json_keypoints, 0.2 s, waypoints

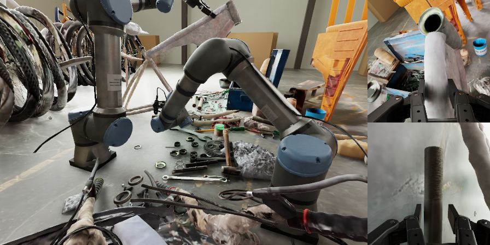R 518 297 42, 57 51 -64, 62 23 75, 40. L 652 44 642, 60 -64 -48, -80 -42 -43, 34. Camera -500 -259 477, 85 36 -38, 38 -92 0
{"right": {"points": [449.2, 235.2, 118.4, 499.4, 289.9, 19.5, 536.6, 303.7, 64.1]}, "left": {"points": [580.6, 121.2, 699.8, 630.8, 32.8, 630.5, 674.0, 55.7, 653.7]}}

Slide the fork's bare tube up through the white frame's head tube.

{"right": {"points": [447.1, 237.3, 114.7, 509.8, 296.4, 30.5, 522.3, 301.0, 45.4]}, "left": {"points": [579.1, 120.3, 701.0, 643.1, 38.9, 639.6, 659.1, 47.4, 648.3]}}
